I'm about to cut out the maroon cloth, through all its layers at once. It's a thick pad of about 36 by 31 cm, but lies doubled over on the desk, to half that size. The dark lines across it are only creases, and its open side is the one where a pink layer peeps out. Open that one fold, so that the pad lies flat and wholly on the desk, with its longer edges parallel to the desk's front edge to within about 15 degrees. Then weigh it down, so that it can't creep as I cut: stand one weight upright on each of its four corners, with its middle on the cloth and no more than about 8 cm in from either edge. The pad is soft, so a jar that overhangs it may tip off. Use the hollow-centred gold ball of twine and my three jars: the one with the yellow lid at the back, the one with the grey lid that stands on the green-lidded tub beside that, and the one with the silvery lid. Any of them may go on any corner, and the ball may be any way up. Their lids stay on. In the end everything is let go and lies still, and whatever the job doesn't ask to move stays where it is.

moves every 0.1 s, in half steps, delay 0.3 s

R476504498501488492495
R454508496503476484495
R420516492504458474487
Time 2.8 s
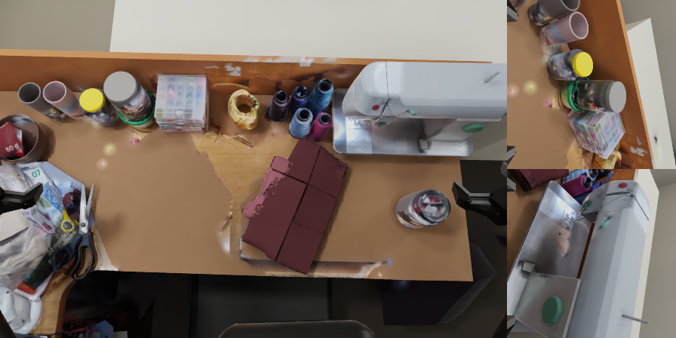C577 R614686295470557577593500536107e597675180 L375690297541560569586500449107e401668191

R399522488505446464489
R389524485505438460484
R391524484505436460489
R395522484505436460485
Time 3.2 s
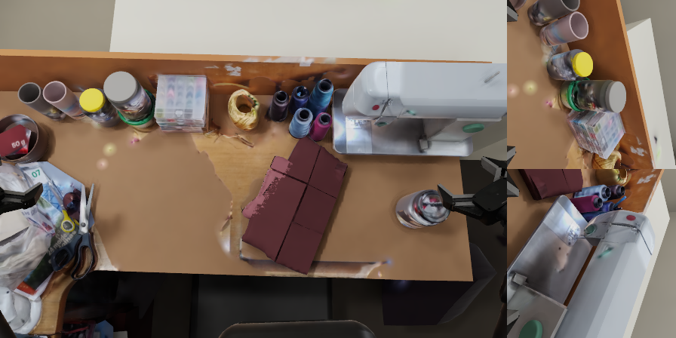C577 R600688294462560570579481559095e601671177 L375690297541560569586500449107e401668191

R397522486505436460490
R399520486505436460485
R401518488505436460490
R398516490507436460485
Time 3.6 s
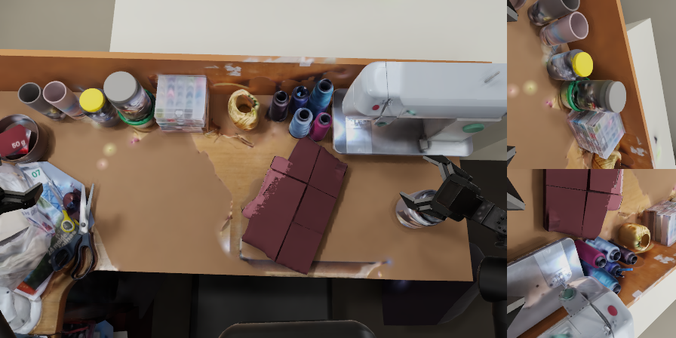C577 R579692292453571553535460585078e612662179 L375690297541560569586500449107e401668191

R398516490509434459490
R395516488507434458484
R394514490507436460489
R386518495509440465485
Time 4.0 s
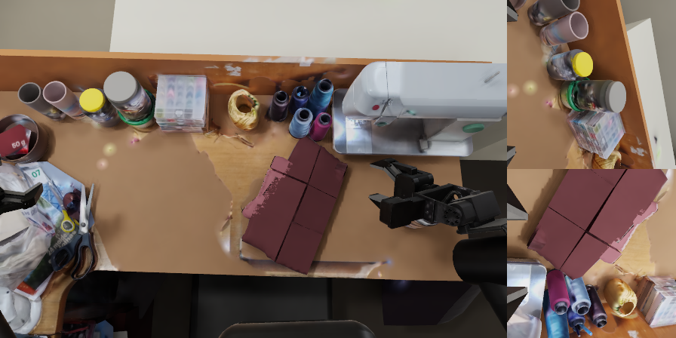C577 R562696290455581537489453588064e622656192 L375690297541560569586500449107e401668191

R380526499509444467490
R380538501506458476490
R387548503503472486494
R404562503500486494500
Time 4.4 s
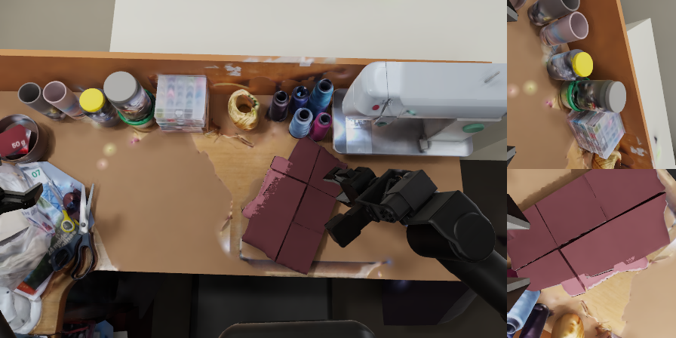C577 R537702288470593523435462566045e618661216 L375690297541560569586500449107e401668191

R411568503
R432560501
R446548500
R472524502
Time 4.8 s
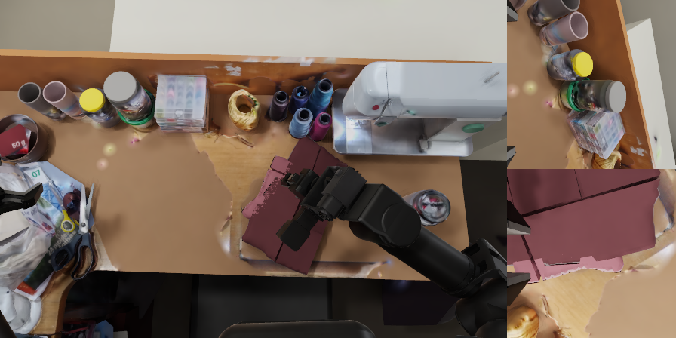C577 R517713289473594522425465557039e603671227 L375690297541560569586500449107e401668191

R490508499
hold
hold
hold
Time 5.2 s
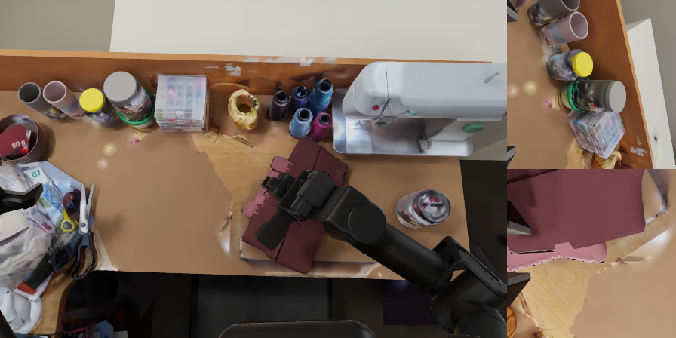C577 R510719289472594521425465556039e596675228 L375690297541560569586500449107e401668191

R500520500
R500538498
R500556494
R499562492
R499556492498500498500
R499546492
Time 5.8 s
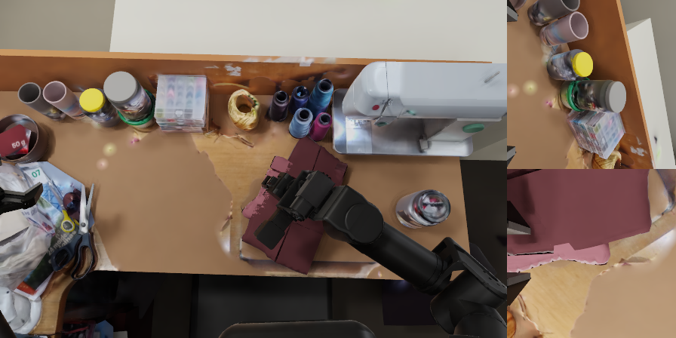C577 R510725290472594522426465557039e595676227 L375690297541560569586500449107e401668191

R499526492498500498461
R501514492498500498461
R500506496498498500474
R500502498500500500491
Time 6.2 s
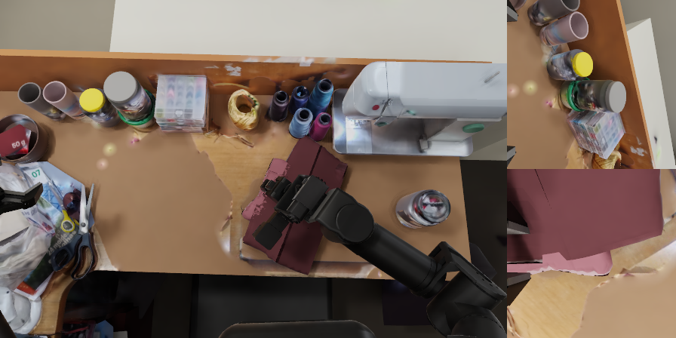C577 R510733289473594522425465557033e594677226 L375690297541560569586500449107e401668191

R502502498500500500491
R500500498500500500491
hold
hold
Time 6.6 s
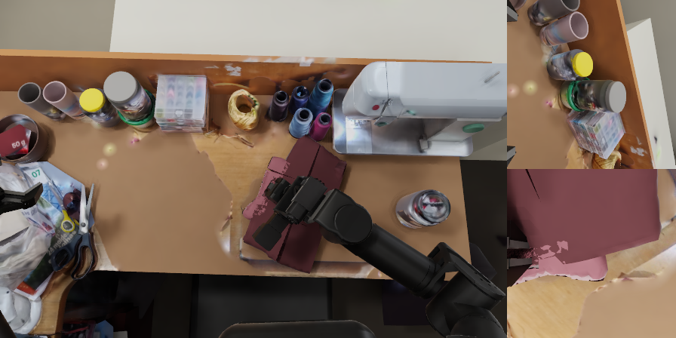C577 R510734289473594521425466557010e594677226 L375690297541560569586500449107e401668191

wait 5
R483498493500496500491
R463494487500492500491
R437490483500488500491
R427486488500488500491
R414486491500486502491
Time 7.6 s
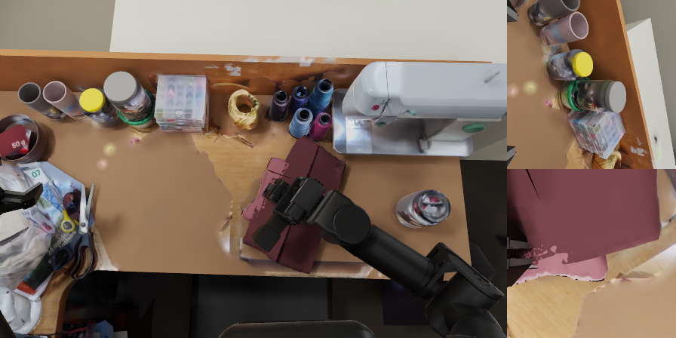C577 R508734287473594521424466556010e592677226 L375690297541560569586500449107e401668191

R410488497500484502491
R410494501502484500491
R409496503502484500491
R410498501500484500491
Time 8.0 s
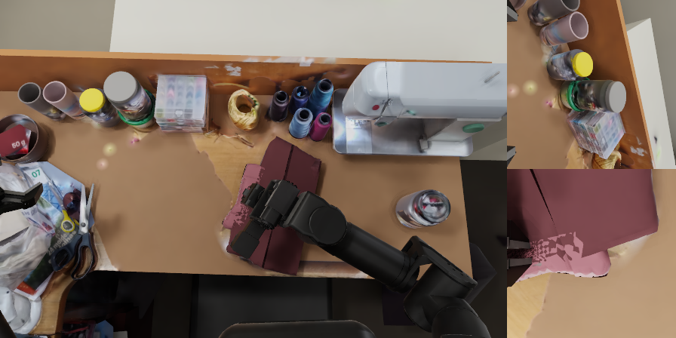C577 R493732284471594517419467549010e582679230 L375690297541560569586500449107e401668191

R409498503500484500491
R409498505502484500491e432474551
R409496505502484500491e432468555
R423496508502486498491
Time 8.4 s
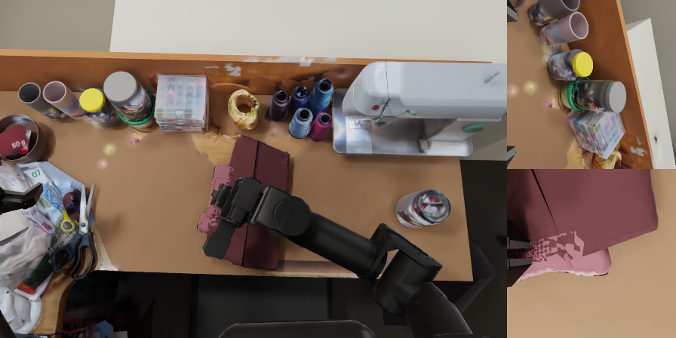C577 R475732284470594514414467539010e568679237 L375690297541560569586500449107e401668191

R433498507502488500491
R463498505502492500491
R500498520511494493491
R505502508
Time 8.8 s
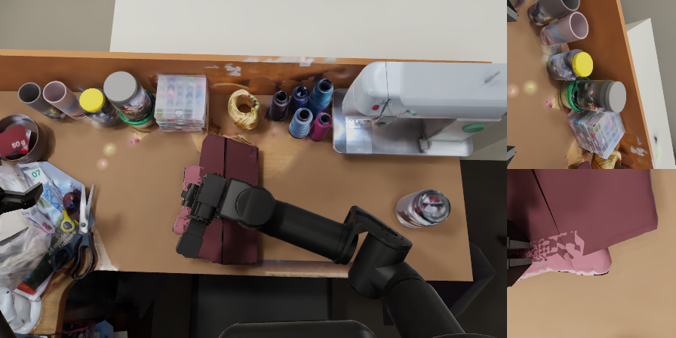C577 R457731283467594509411466531010e555674246 L375690297541560569586500449107e401668191

R504500506
R502500506
R500498506
R500500504
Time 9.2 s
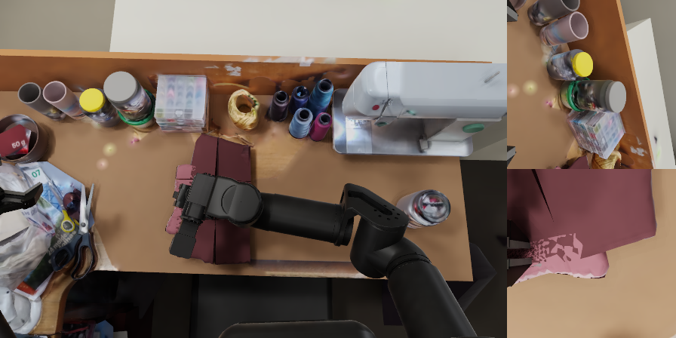C577 R454731284468594510410467527010e554666255 L375690297541560569586500449107e401668191

hold
hold
hold
hold
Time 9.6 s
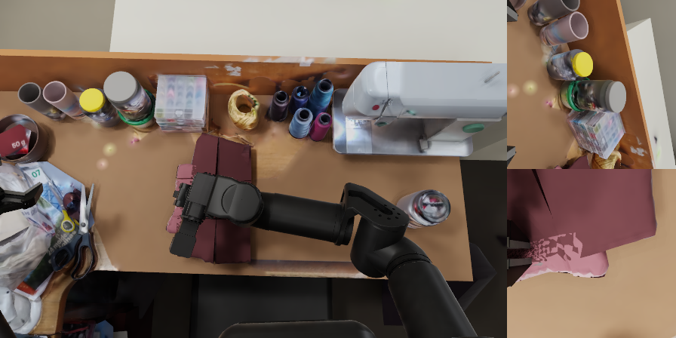C577 R454731284468594510410466527010e554666255 L375690297541560569586500449107e401668191

hold
R510476501494500504491
R522454502488500505491
R532428504484496505491
R538412505484494505491
R548408508487494507491
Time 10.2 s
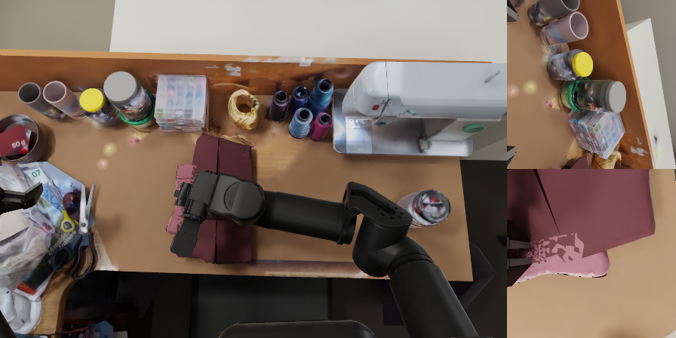C577 R457727284467594506410467529010e557665256 L375690297541560569586500449107e401668191

R556412506489492509491
R566422505491490509491e573470518
R574430504493488510491e579468512
R584444504495488510491
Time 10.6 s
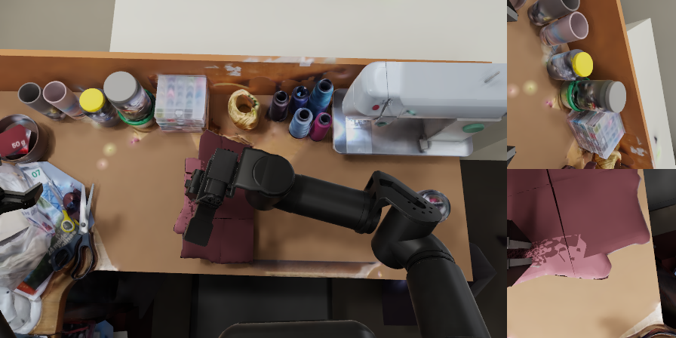C577 R467711284464593493410467528010e568662259 L375690297541560569586500449107e401668191

R590454501495488510491
R596470501497488510491
R598482500499488512491
R598500500499490512491
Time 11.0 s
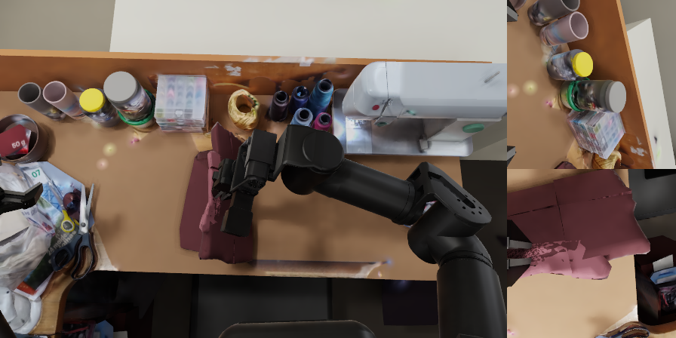C577 R481700284459590485410463523010e582658260 L375690297541560569586500449107e401668191

R598512498499490512491
R596528497499490512491
R592540499499492512491e547502457
R586554499499494512491e533510460
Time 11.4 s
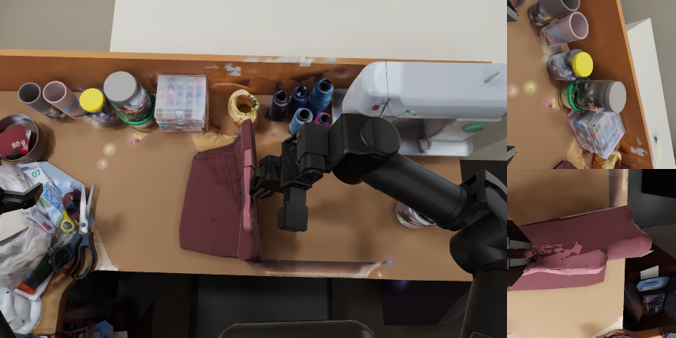C577 R501698284453586480412456515010e598654254 L375690297541560569586500449107e401668191

R580562498499494512491
R572568498501494510491
R564570497501494510491
R552572496501492510491
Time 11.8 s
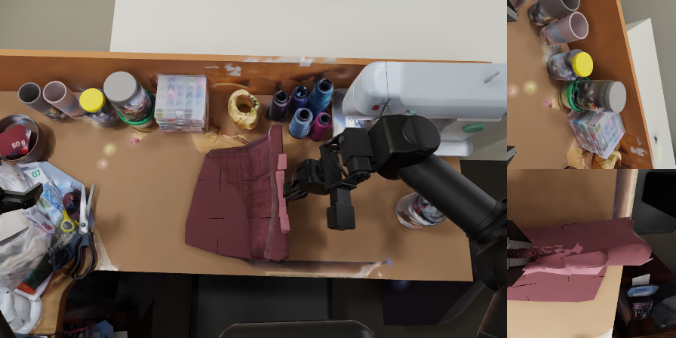C577 R519707283447582477415447509010e607654247 L375690297541560569586500449107e401668191

R542570497503490510491
R530564498505490508491
R526560500505492508491
R516556499505492508491
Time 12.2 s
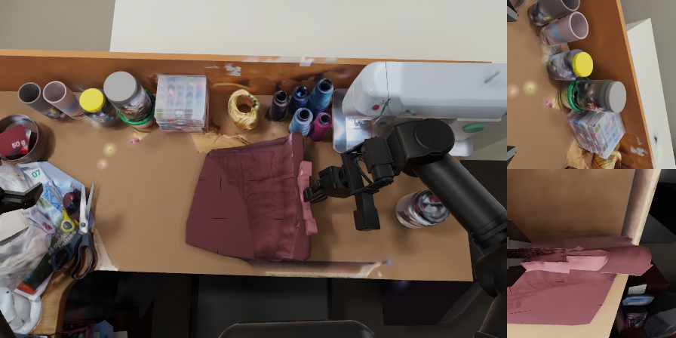C577 R532724283442578475420440501010e607657245 L375690297541560569586500449107e401668191

R512552499508494505491
R508550497508494503491
R509552493508494501491e504494502
R505536492504496496491e506492504
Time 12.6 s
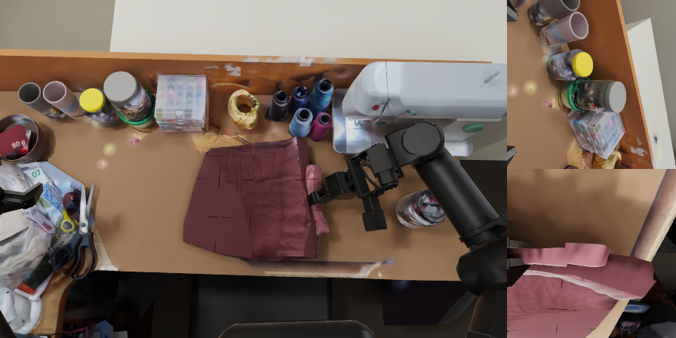C577 R536734283439576476423436493010e603660245 L375690297541560569586500449107e401668191

R509518491500496494491
R507510492
R507508492
R507508492
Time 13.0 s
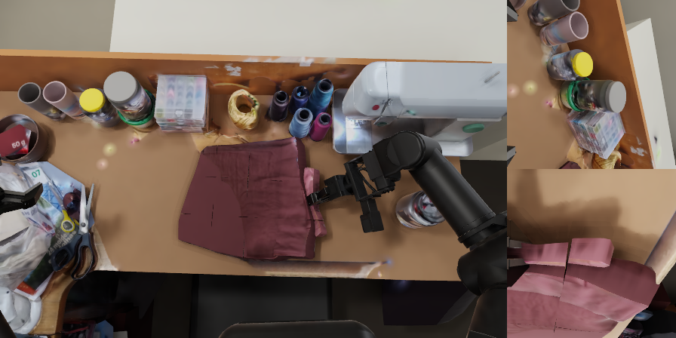C577 R536740284438576478425435488010e603660246 L375690297541560569586500449107e401668191

R507508492
R507506492
R504506494
R504504494
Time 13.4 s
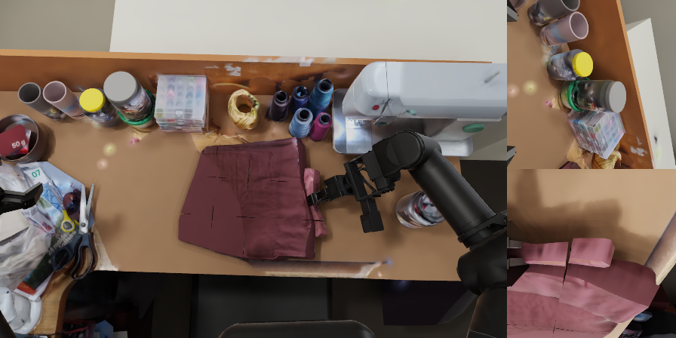C577 R536741284439576478425435488010e603660246 L375690297541560569586500449107e401668191

R504504496
R502502496
hold
hold
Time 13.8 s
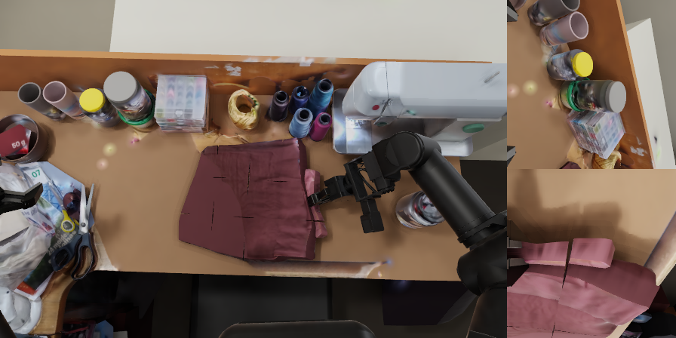C577 R537741283439576477424436488010e603660246 L375690297541560569586500449107e401668191

hold
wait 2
R502500502505500492514 L519502515500494500500
R504500502507500485510 L536506529500486500500
R503500508515500465506 L568508551500480500500
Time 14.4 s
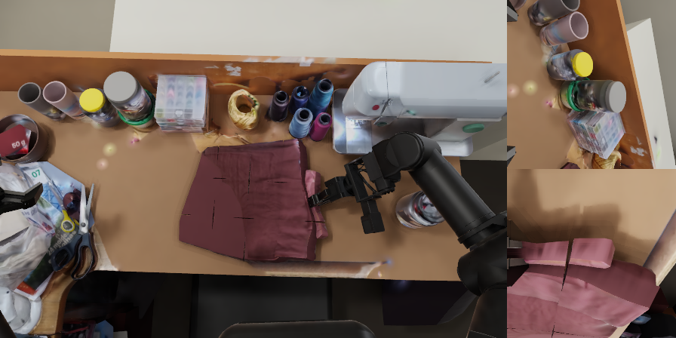C577 R537741283440576477424436488010e603660245 L375690297541560569586500449107e402669191

R503496518524500450500 L587508567500474500500
R513446515515506467500 L602506576500472500500
R527398510505510492500 L604506576500472500500
R558398506493538510511 L606502578502472500500
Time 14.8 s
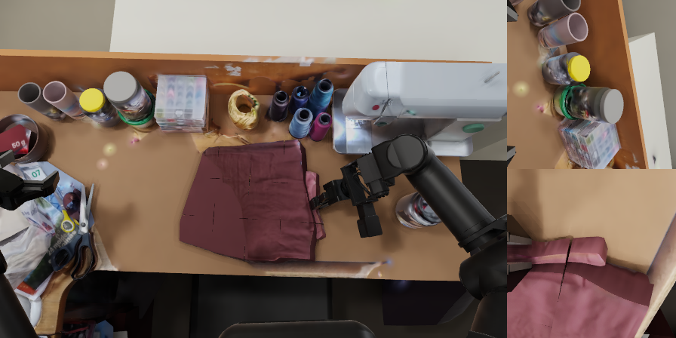C577 R541744282459589482412456484018e605660243 L383692305531561573592500462107e407673193

R569412493482564521511 L604502578502472498500
R580432476474574522517 L598508580502476498500
R574434474474574524512 L588514583500478498500
R574438472474574522516 L557524571500488498500
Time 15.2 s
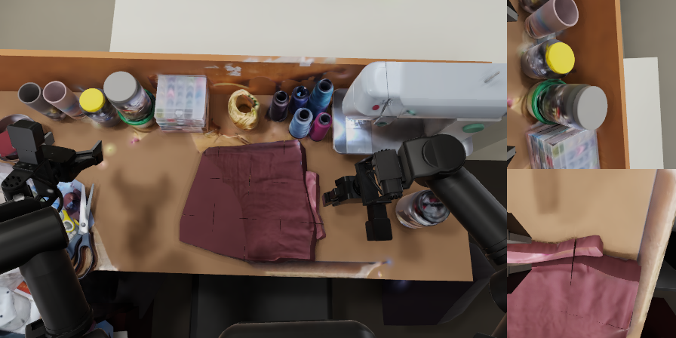C577 R551726281458590488409458509026e618651233 L404695321509562578599500488107e422682207

R574438472474574522511 L528530558
R579442470474572522517 L502522528e491496511
R583448470472572520512 L501508508e484496501
R592466471470572520519
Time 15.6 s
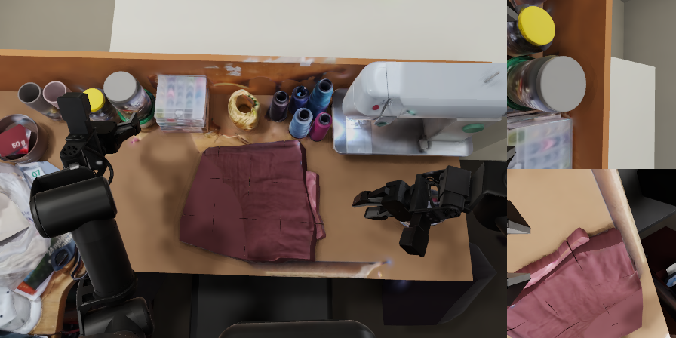C577 R566712275438578500439451562045e633631215 L415700335502561579600500498107e434686219

R599482469470572520514
R606500474470574522521
R610510478472574522515
R612518480472574520522 Le484496495
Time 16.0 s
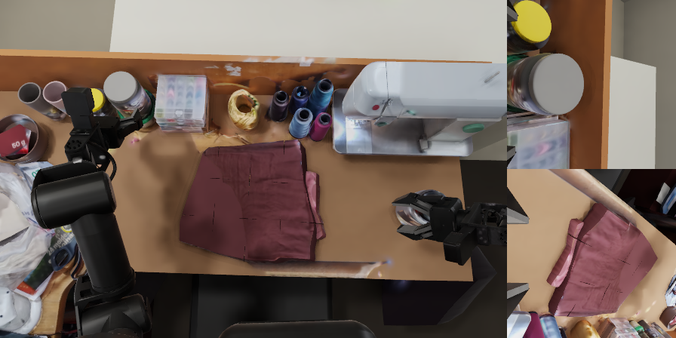C577 R582704271430569518482459590062e638608208 L416701337502561579600500498107e433685220

R612520480470574520516 Le482496495
R606526484472572520522
R601530486472570520515
R544538507483542513510e504522506
